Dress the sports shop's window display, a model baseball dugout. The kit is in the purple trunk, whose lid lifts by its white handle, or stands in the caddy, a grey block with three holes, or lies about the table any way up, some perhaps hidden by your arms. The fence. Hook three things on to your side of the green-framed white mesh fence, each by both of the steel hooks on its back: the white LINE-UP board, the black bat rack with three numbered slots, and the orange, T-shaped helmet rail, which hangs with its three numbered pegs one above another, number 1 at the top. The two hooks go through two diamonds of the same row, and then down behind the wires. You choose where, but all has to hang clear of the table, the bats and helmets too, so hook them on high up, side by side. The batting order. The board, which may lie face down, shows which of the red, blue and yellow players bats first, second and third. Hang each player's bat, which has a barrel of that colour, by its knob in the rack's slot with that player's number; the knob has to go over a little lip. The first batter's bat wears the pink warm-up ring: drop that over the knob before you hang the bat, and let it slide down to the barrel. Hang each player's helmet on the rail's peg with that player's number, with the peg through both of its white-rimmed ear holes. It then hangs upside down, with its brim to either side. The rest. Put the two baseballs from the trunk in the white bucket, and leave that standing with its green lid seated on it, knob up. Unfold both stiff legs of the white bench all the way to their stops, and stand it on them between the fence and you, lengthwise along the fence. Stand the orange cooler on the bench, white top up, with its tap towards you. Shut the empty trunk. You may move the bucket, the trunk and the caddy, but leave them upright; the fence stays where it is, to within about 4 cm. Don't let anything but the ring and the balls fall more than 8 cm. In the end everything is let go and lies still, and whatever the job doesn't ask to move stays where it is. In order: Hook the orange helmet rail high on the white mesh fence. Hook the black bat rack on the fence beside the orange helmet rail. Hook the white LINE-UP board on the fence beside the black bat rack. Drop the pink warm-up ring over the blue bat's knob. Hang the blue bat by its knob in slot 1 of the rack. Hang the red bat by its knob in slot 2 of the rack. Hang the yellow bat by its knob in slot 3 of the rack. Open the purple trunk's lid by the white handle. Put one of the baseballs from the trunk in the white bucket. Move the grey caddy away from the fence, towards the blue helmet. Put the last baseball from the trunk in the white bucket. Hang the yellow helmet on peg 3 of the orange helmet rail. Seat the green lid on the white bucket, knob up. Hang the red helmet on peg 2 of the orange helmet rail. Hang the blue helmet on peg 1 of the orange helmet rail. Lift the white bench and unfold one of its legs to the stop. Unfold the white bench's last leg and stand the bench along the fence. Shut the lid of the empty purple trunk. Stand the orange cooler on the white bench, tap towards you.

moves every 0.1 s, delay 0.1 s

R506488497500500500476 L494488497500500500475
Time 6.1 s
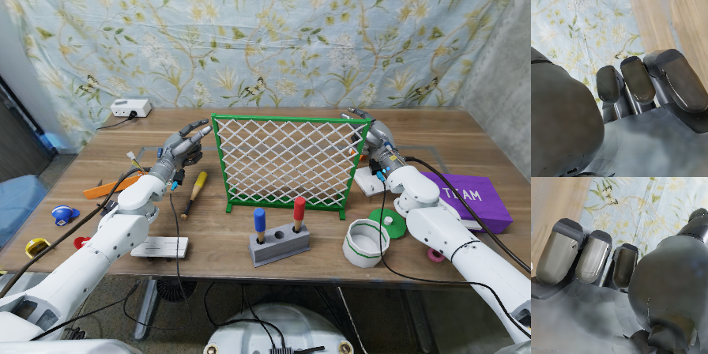C547 R554610409412488546462459417094e596594265 L458615405592485536474544586095e417592264

R512476494500500500476 L488475493500500500475
R520459489501500499490 L480458489501500501490
R524451486 L477450486
R529452478502497490500 L472450480503502509500
R531458473503495482500 L469455474504504517500
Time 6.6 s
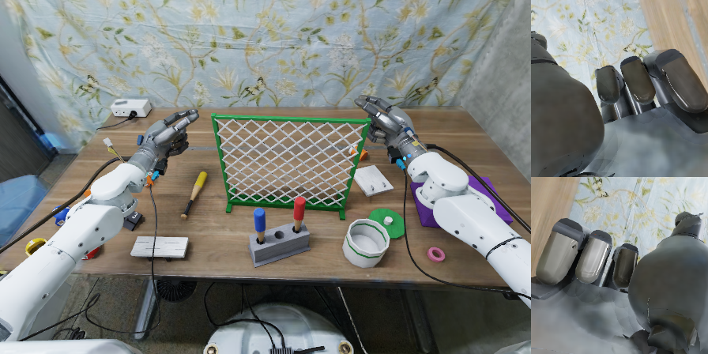C547 R563592404411492545462461416068e607587258 L449597399593489534473542586068e405584256

R533473468503492472500 L467469469506506527500
R531485464504490466500 L469480466507508534500
R532493464504490463500 L470488465507509537500
R531495464504490463500 L470489465507509537500
R530495465504490464500 L471490466507509536500
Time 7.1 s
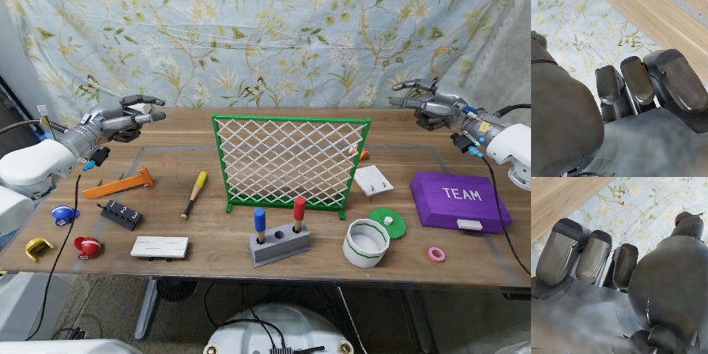C547 R579584388414540531462491408068e627566247 L433588383589540524468515594068e387563244

R530496465504490464500 L471491466506509536500
R530495465504490464500 L471490466506508536500e496485467
R531493465504490464500e502489473 L470487466507508536500e501499465
R531490466504490465500e500497474 L469483468509507535500
R531488467505491466500 L470482468509508535500
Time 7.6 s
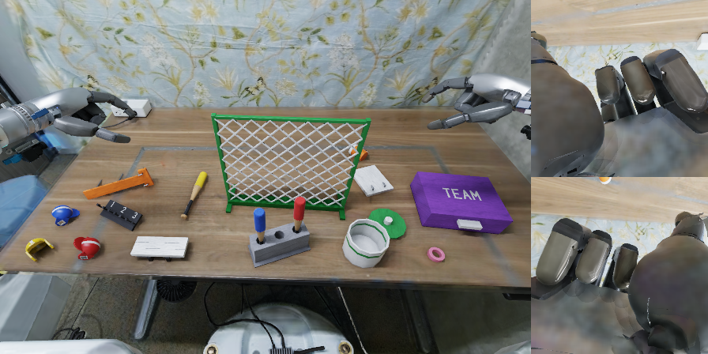C547 R594583370451584522484516403068e632552236 L419586366549585519483488598068e383551231

R529487467506490465500 L471484467508508535500
R528489466505490465500 L471485467507508535500
R521490474504492474500 L479487475506507526500
R513492482503495482500 L486490483504505518500
R506496491501498491500 L493495492502502509500
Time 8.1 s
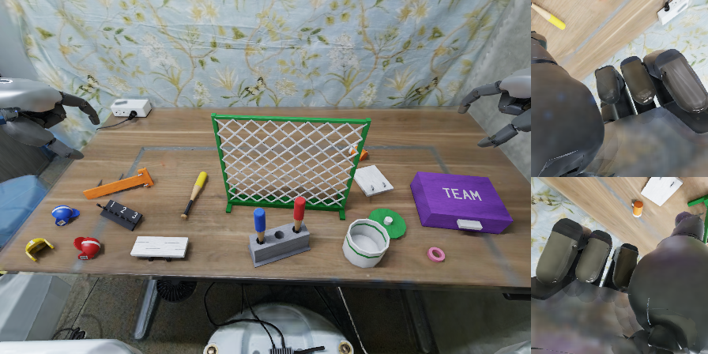C547 R605580357493597525508525404068e632550227 L407581353506597525504475597068e384550220

R501498497 L499497497
hold
hold
hold
hold
L496510506499497496460
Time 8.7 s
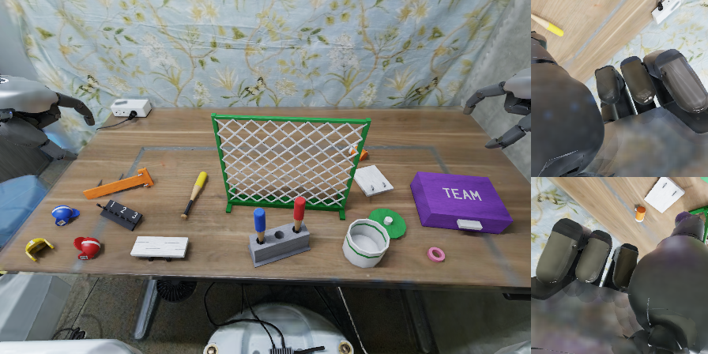C547 R606579356498597525510526404068e632550226 L406580351502597526506474596068e384550219

L492521513497493492460
L487536521494490487480
L487543526493488484500
L484548528492488485500
L484549527491490486500
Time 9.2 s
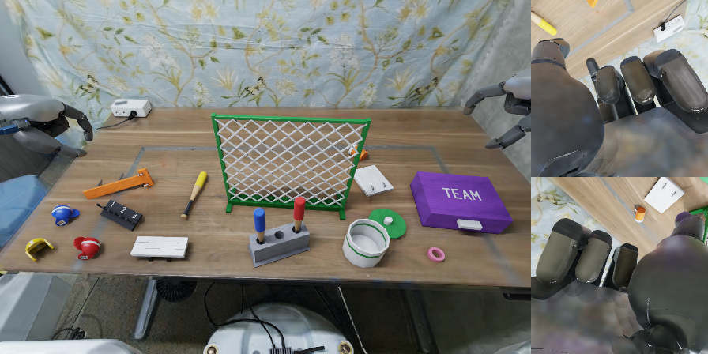C547 R606579356498597525510525404068e632550226 L402593361517596521488481597026e383550225

L483548527490492487500
L481549527490494489500e498501546
L483543523491496493500e501508542
L486536520492497494500
L488532520492498495500
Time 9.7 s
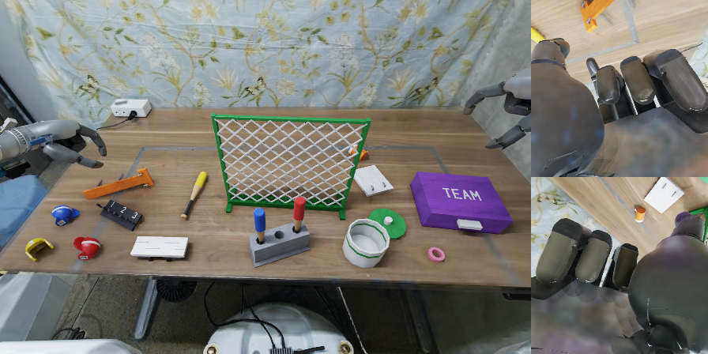C547 R606579356498597525510525404068e632550226 L394615374535593509475500597026e383552247

L486535521491498496500
L486540526490498497500e521539549
L486541531490498497500e528534562
L488532531492498497500
L487525527493499499500
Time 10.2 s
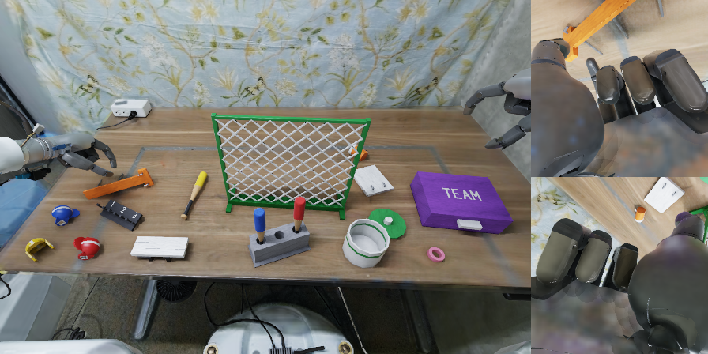C547 R606579356498597525510525404068e632550226 L388634385539592494474518595026e390562269

L491515518495499499500
L495507511497498499500
L495502504e506495514
L498501501
hold
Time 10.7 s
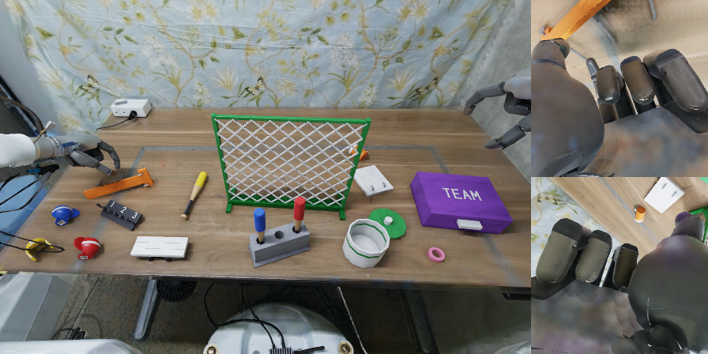C547 R606579356498597525510525404068e632550226 L385639390540591490473522593026e398562286

hold
hold
L504509497501500500500
L507516495
L508519493500499501500
L506513496e497510485
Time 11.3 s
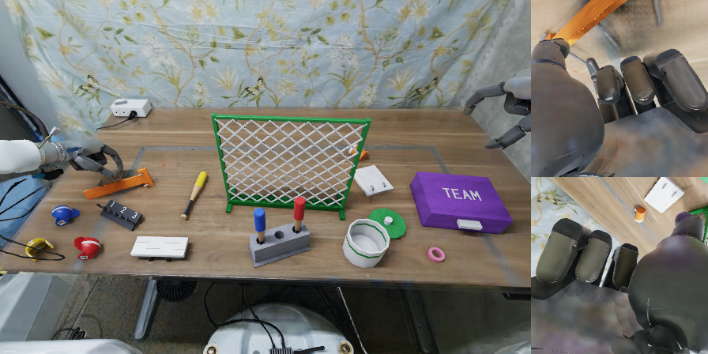C547 R606579356498597525510525404068e632550226 L387644388540591491472522593026e398564284

L506509497
L503507499
L503507500
L503507499
L503508499
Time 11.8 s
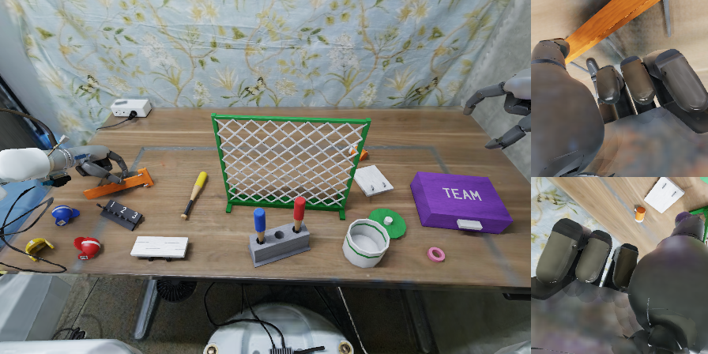C547 R606579356498597525510525404068e632550226 L389647388540591491471521593026e398567281

L503508499
L502506499
L500502500
hold
hold
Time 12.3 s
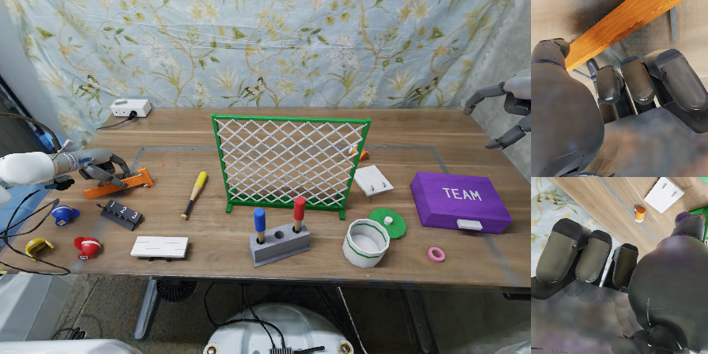C547 R606579356498597525510525404068e632550226 L390650387540591491471521593026e399567282

hold
L500500500501500500475
L500500500501500500475
hold
hold
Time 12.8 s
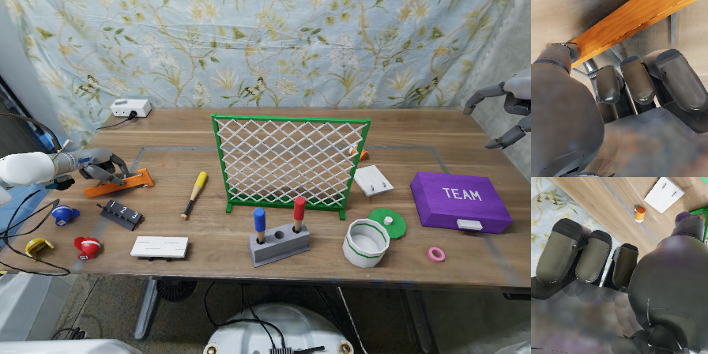C547 R606579356498597525510525404068e632550226 L390649388540591492471520594003e398567281

hold
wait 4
L500493500
L500485500
L500466501
L500451503
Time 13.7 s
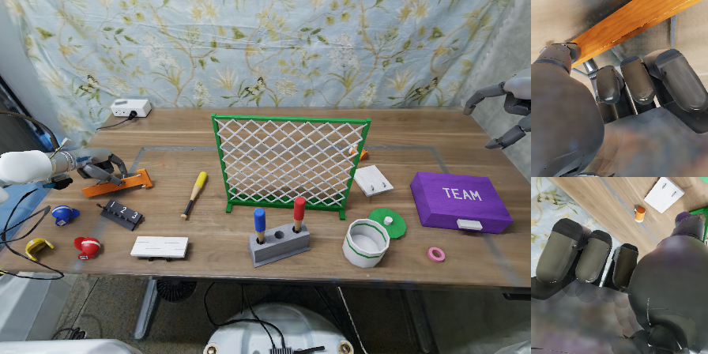C547 R606579356498597525510525404068e632550226 L390645386540591491471522593003e396567277

L501456504
L502469504
L502486502
L500493502
L500496502
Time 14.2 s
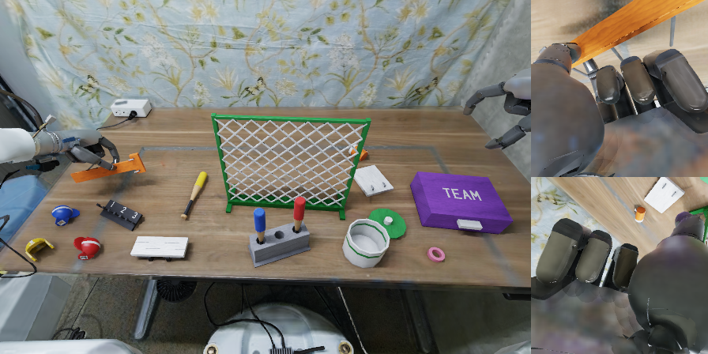C547 R606579356498597525510525404068e632550226 L390633387539592491472521594003e391563271

L499497502
L499496503
L499496503
L500497502
hold
hold
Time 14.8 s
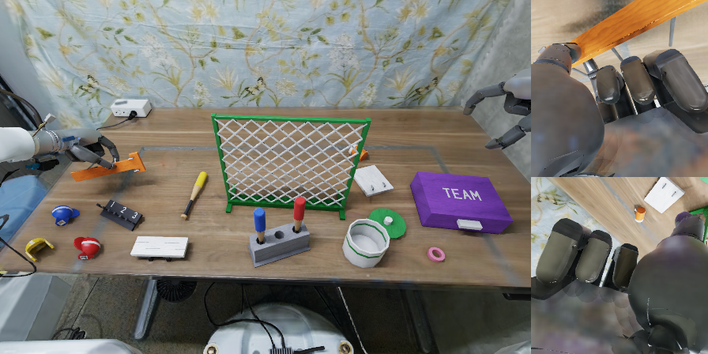C547 R606579356498597525510525404068e632550225 L390632387540591492471521594003e390563269

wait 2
R489502494499500505510 L510495494503501500499
R477503489497501510510 L520490487507502500499
R464507482494502516505 L533485476511505501499
R456508478493502520500 L542484469513506502499
R453510476493501521500 L547483466513506502499
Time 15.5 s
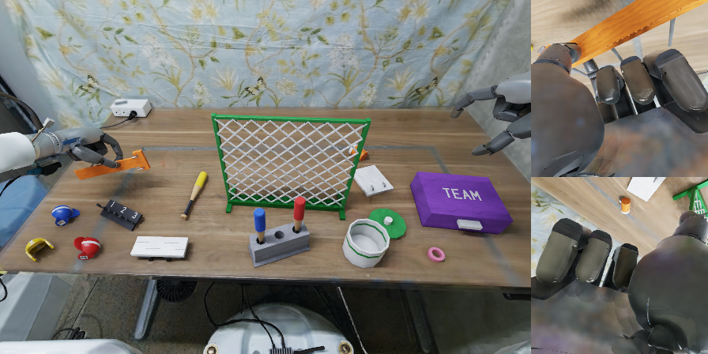C547 R594580350478596519503520402076e630553221 L400625382538592505475505597003e387561256

R453510476493501520500 L548483465513506501499
R453510476492502520500 L547482466513506501499e500503453
R452509476492502521500 L544482467514506501499e506512454
R452509476493502521500e484518480 L544478469515506500499
R452509476493502521500e482518480 L544478471516506501499
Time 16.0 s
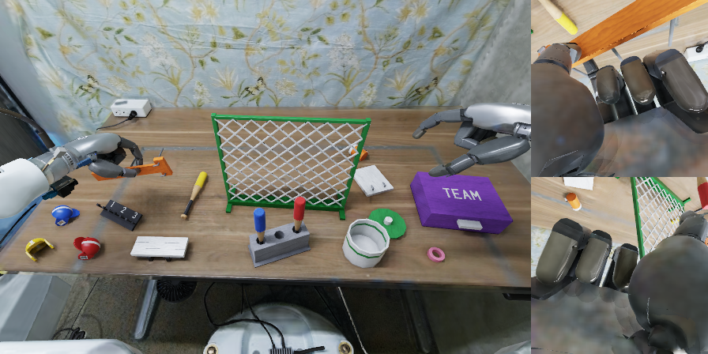C547 R571584338445583509494507400076e624559212 L423615367537590524485481597003e386560234

R450508476493502521500 L547480472518507502499
R450508476492501521500 L548483473518508502499
R461507480494501517500 L550484475519510503499
R473506486496501511500 L551486476520511504499
R487503493498501506500 L553488475520511504499
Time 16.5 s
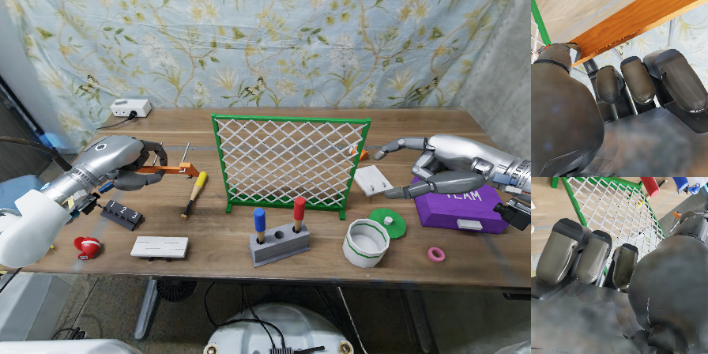C547 R552587329423564503491495401076e618565204 L446605356536580548502448585003e389564221

R495501497 L553489475521511504499
L553488476521510504499
L552487478520510504499
L553487479519508503499
L554488481519506502499e519526498
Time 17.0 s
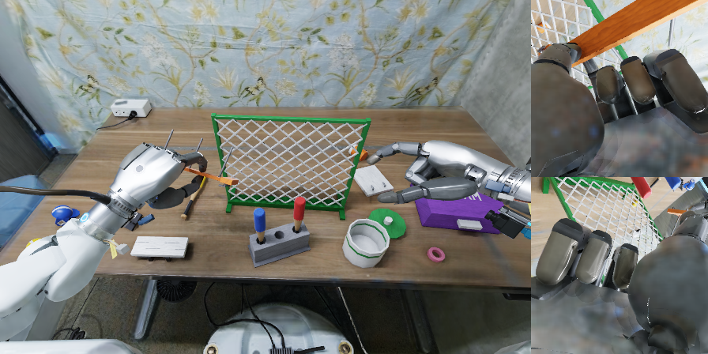C547 R551588328422562503491494401077e617565203 L471599345539562569522422558003e395571219

L556490481518503501499e525531496
L556490483517501500499
L557490483517500499499
L557491484517500499499
L557493484517500499499
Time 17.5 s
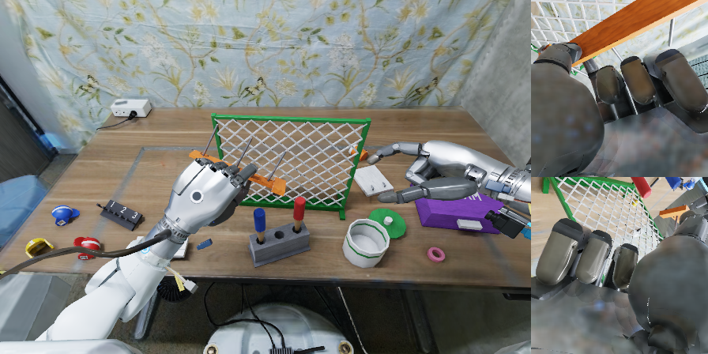C547 R551588328422562503491494401077e617565203 L498594337538538584527408529003e408585218

L556493485517501499499
L556493485516501499499
L556494485516500500499
L544496488512500500499e526515515
L531497491508500499499e513510516
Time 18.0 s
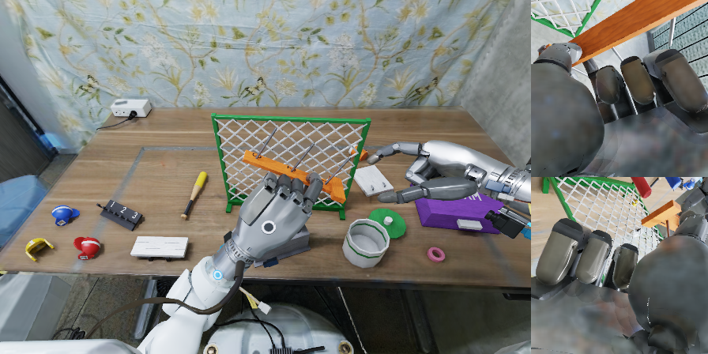C547 R551588328422562503491494401077e617565203 L521590331538514592528404503003e425596221

L516499496504500500499
L509501497
L503501499
L502500499
hold
hold
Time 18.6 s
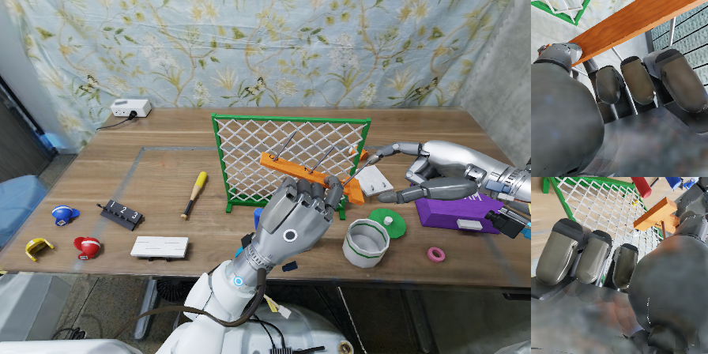C547 R551588328422562503491494401077e617565203 L526590330538509592528404499003e428598224

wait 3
R491505502499501500500
R485509503
R482510502498501500500
R485508503
R488506501
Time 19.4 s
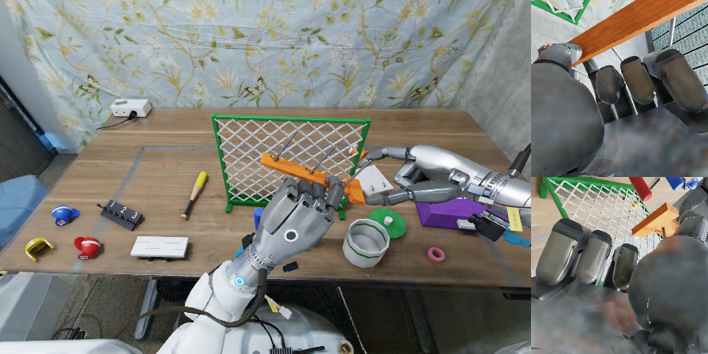C547 R546591329422562504489492401077e617566204 L527590330538509592527404499003e428598224

R490505501
R492504501
R493504501
R493504501
R493504501
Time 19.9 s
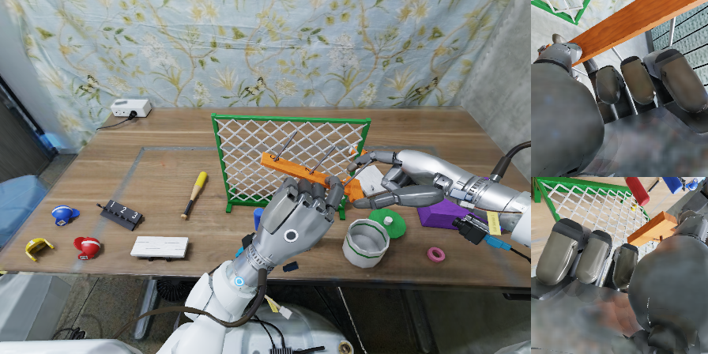C547 R542594329422562503489491401077e617567205 L527590330538509592527404499003e428598224

R495503501
R498501501
hold
hold
hold
R500500501500500500460
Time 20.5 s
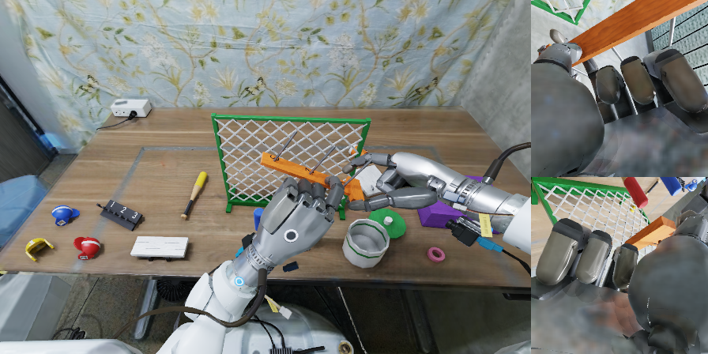C547 R541594329422562503489491401077e617567206 L527590330538509592527404499003e428598224

R500500501499500500460
R500500501499500500460
R500500500500500500460
R500500500500500500460
hold
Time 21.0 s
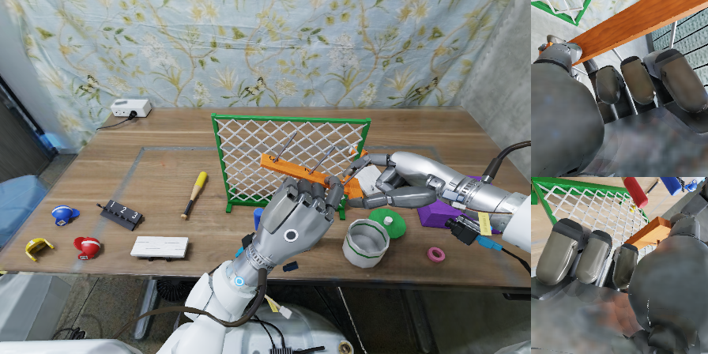C547 R540594329422562503489491401057e617567206 L527590330537510592528404499003e428598224

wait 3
L500500500500501500525
L500500500500501500525
L500501500500500500516
L499501501
hold
hold
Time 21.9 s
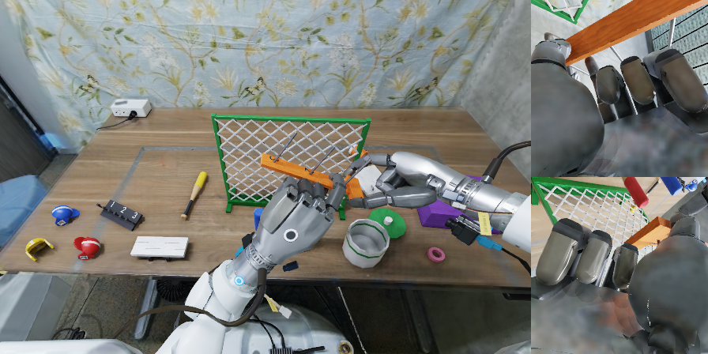C547 R540594330422562503489491401057e617567206 L527589330538509592527404498022e426597224

hold
L498501496
L496500491
L486498478499500501500
L478496468498499501500e467480481
L462496479492496503500e453469481
L452497493486494505500
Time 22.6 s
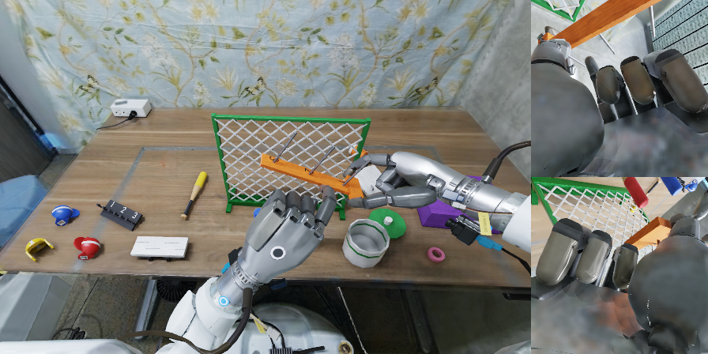C547 R540594330422562503489491401057e617567206 L518590321535516592529405505022e416589218

L445494500484493506500
L445494501484493506500
L446494501485494504500
L446494501486495502500
R505499501506494496490 L447496502488496498500
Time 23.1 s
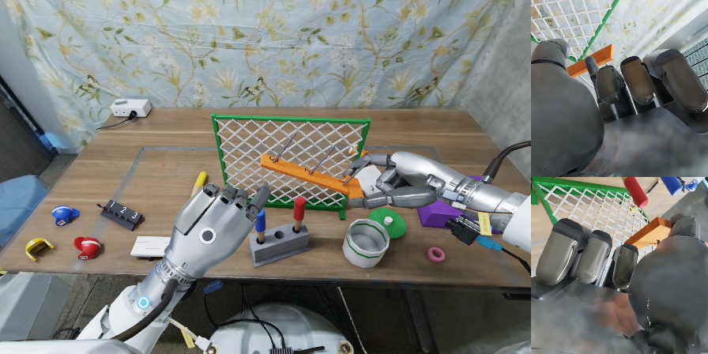C547 R540594330422562503489491401057e618567208 L490589322522545587533413537022e394565213

R509498503511487492490 L447497503489496494500
R517497508517480488490 L447499506490496492500
R521495510521476485490 L448500508490497491500e498467479
R523495512523475484490 L448502513490497495500e504475471
R523494513523475484490 L444502519489495500500
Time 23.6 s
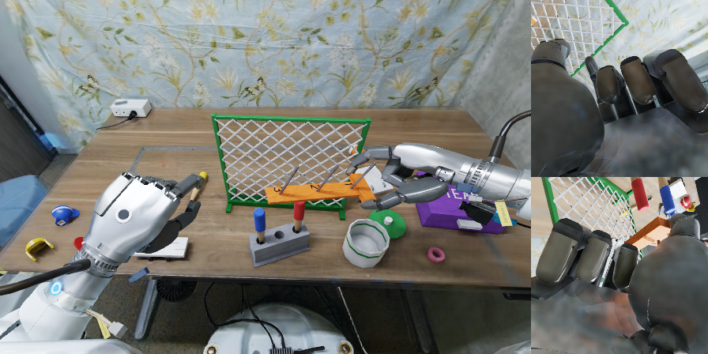C547 R546593330436577498526519405057e624565222 L464590325525559577517419556023e386543211

R520495511523475483490 L446500524489495505500
R517495509524476482490 L447501526488495507500
R510494503525481480490 L447500527488496507500
R504493499527485478490 L447500527488496508500e499491498
R497490492528487478490 L459498522492497507500e499496500
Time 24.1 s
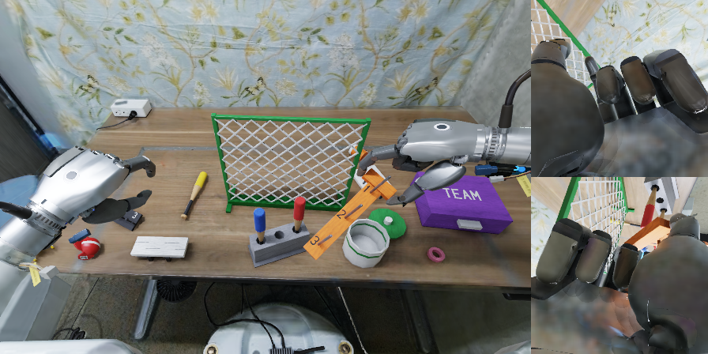C547 R553593331463592511566534433057e629562240 L441593335516576563517435574023e386535206

R493488490529488478490 L471495516495497504500
R490490497530489477490 L486497508498499502500
R487490506530489477490 L494498504
R482488524529488478490
R479487538529488478490e504494535
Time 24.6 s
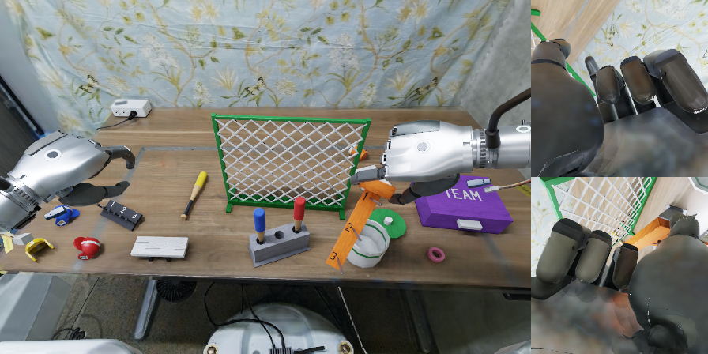C547 R550592332496585552590526464057e625569241 L431593340510581558518441579023e386534206

R476487548528487478490e508482543
R474489549527487477490
R477492537520490483490
R479494523513492489490e504483525
R488497510506495495490e505485512
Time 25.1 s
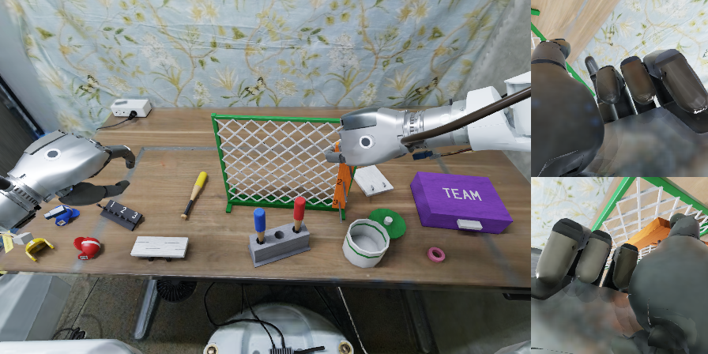C547 R541588354509552585599501488057e626565258 L431593340510581558519441578023e386534206

R495499502501498498490
R498500499
hold
hold
hold
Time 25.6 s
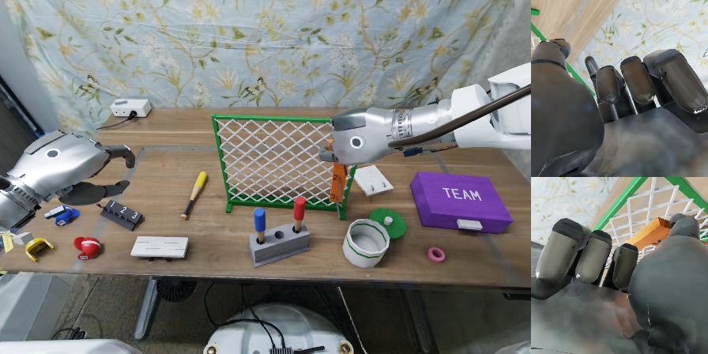C547 R540588355509551585600499490057e627563260 L431593340510581558519441578023e386534206

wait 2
R503502510502499504490
R506503518503498507490
R506505513501499506490
R503504510500500503490
R501502511
R501501509
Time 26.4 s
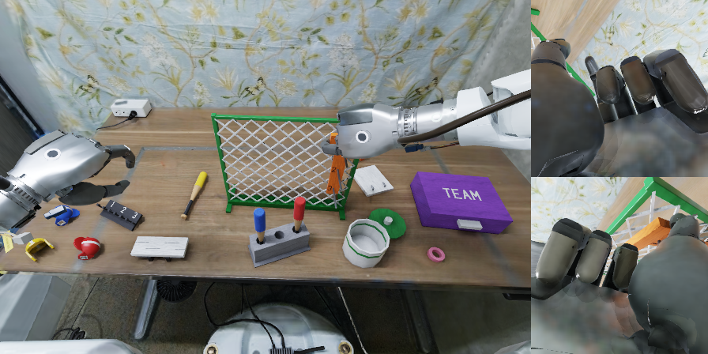C547 R542589362504549587600506492057e626565258 L431593340510581558519441578023e386534206

R500503504
R500507501
R500509501
R500510500
R501512498
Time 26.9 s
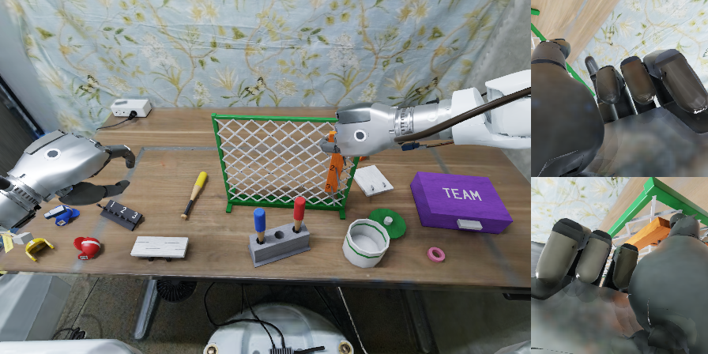C547 R541590363503548588600507493057e626566259 L431593340510581558519441578023e386534206

R502512498
R502511498
R502508498
R501507497
R501507497
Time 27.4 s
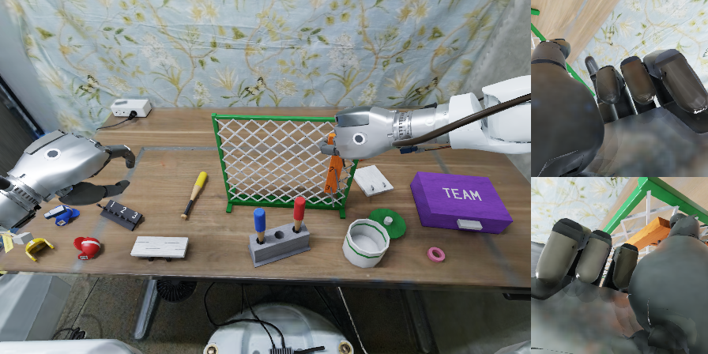C547 R542592364503547588600507493057e625566258 L431593340510581558519441578023e386534206

R501507497
R501507497
R501507497
R499505497
R499504497
R499503497
R499497500500500500490
R500492502501500500490
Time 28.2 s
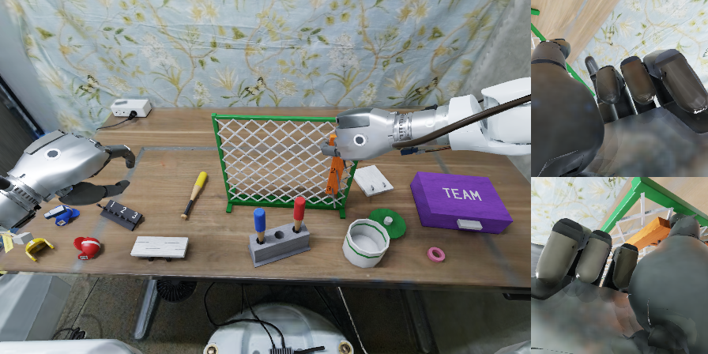C547 R543593364505548588599506491057e626567257 L431593340510581558519441578023e386534206

R498489494
R498488487501499501490
R498490482500500500490
R500493480
R498492488
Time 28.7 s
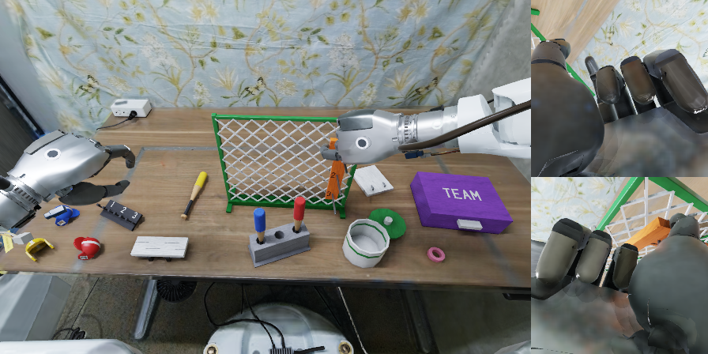C547 R541590356504550587600506492057e626566255 L431593340510581558519441578023e386534206

R497491496501499500490
R498492502
R500493504
R501496503
R501496503
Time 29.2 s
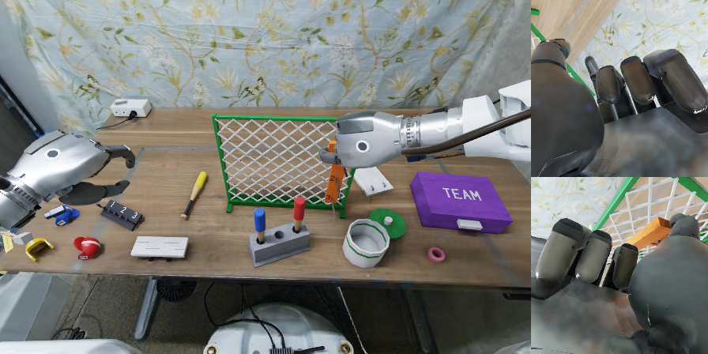C547 R540589354503550587600506494057e626566254 L431593340510581558519441578023e386534206

R501496503
R501496503
R501497503
R501497502
R500498501
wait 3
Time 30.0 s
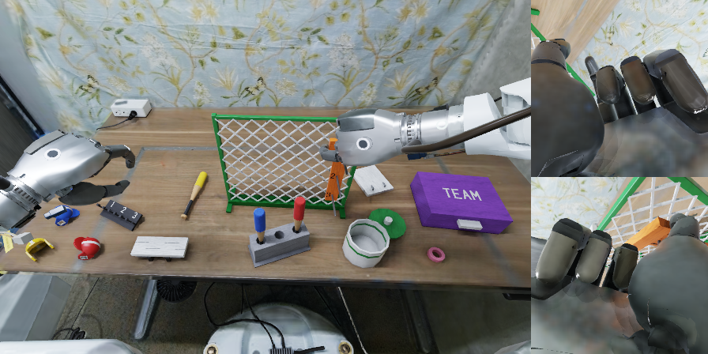C547 R540588355503549587600506493057e626566255 L431593340510581558519441578023e386534206

hold
R503503508499500501490
R507505516
R508506518
R505505515498501500490
R502503513
R502501513
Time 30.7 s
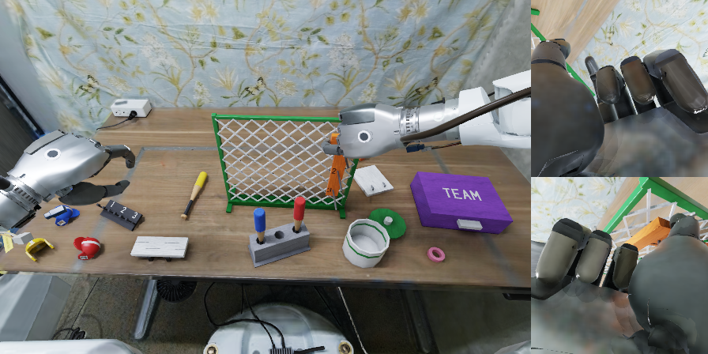C547 R543590362503551586599507492057e626565258 L431593340510581559519441578023e386534206

R501501507
R500505502
R500508500
R500510499
R500510498
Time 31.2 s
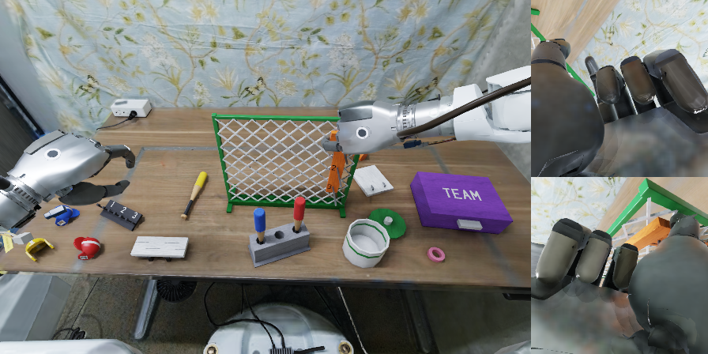C547 R543591364503550586600506492057e626565260 L431593340510581559519441578023e386534206

R499510497
R499509497500499501490
R499507497
R499506497
R499506497
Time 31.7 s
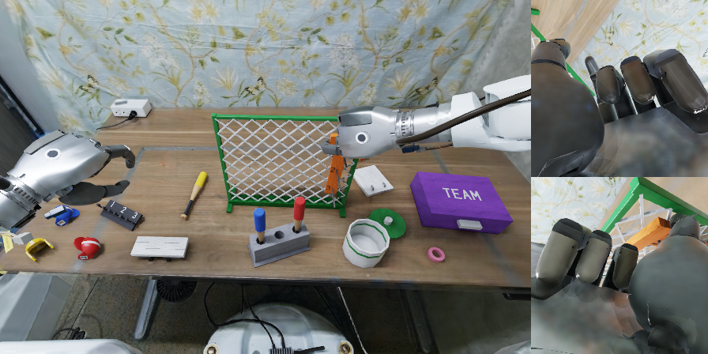C547 R543593365502549587599507493057e626566258 L431593340510581559519441578023e386534206

R499506497
R499506497
R499506497
R499506497
R499506497
R500500498499500500490
R500493500500500500490
R499492493
R499492487
R498496479499500500490
